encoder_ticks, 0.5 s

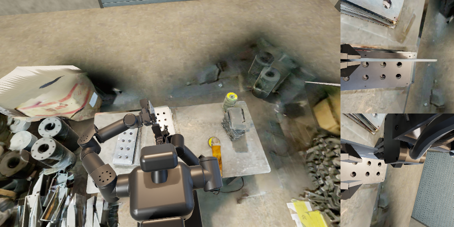R joints -12 -11 39 -136 -58 68 -83, 398 -19 225, 87 -2 -49, 10 -97 22, 33. L joints -72 37 -78 -107 143 13 78, 473 38 199, 35 -15 -93, 11 -98 19, 4. Camera -185 -43 1363, 52 -3 -85, -10 -99 -2
1910,1924,2494,498,1386,2824,1100,33,1233,2470,1155,832,3674,2196,2931,4

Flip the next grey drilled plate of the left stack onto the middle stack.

1891,2013,2566,570,1451,2812,1081,34,1207,2475,1110,830,3673,2170,2892,0
